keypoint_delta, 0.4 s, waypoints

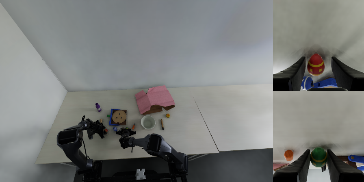R -71 970 352, -1 76 65, -100 -1 0, 30. L -265 968 342, 33 93 14, -47 3 88, 48. Camera 987, 1 77 64, 100 -2 0

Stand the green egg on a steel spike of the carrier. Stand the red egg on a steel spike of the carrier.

R500500500495500500504500500 L471528474566446546567450547
